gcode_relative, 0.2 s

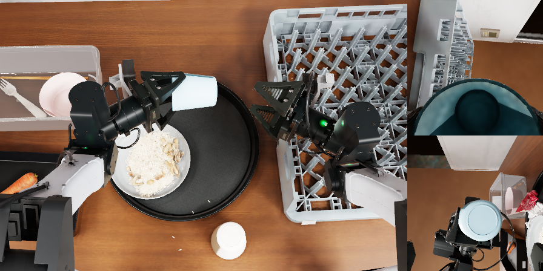R 361 -69 205, 51 86 -2, 0 -2 -100, 93. L 391 84 195, 53 -84 -12, 12 -7 99, 75. Camera 24 43 888, 36 -1 -93, -2 -100 0

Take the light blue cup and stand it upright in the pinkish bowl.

T1 G91 G1 X-15.7 Y-1.5 Z-2.2 A-5.3 B-2.5 C3.4 S93.2
T2 G91 G1 X3.6 Y16.1 Z-0.2 A7.3 B0.8 C0.0 S70.8
